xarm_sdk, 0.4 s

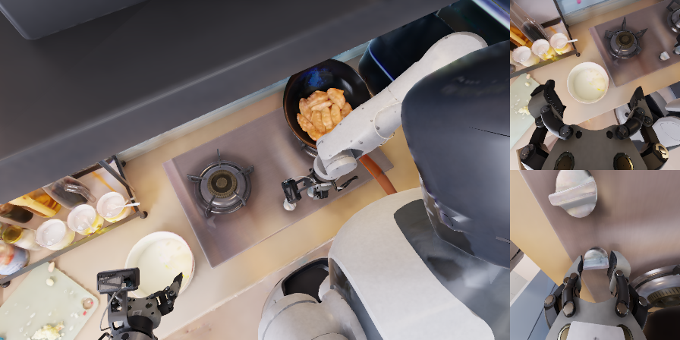R 294 -53 19, -1 8 -100, 98 -21 -3, 46. L 247 453 254, 74 -30 -61, -37 -93 1, 121. Camera 86 281 968, 35 -20 -92, -49 -87 0
right.set_servo_cartesian([294.3, -53.3, 18.9, -178.3, -4.5, 78.0])
right.set_gripper_position(325)
left.set_servo_cartesian([246.5, 453.0, 253.9, 179.3, -52.6, -21.0])
left.set_gripper_position(850)

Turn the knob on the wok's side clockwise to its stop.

right.set_servo_cartesian([296.0, -52.5, 19.2, -178.3, -4.5, 78.0])
right.set_gripper_position(417)
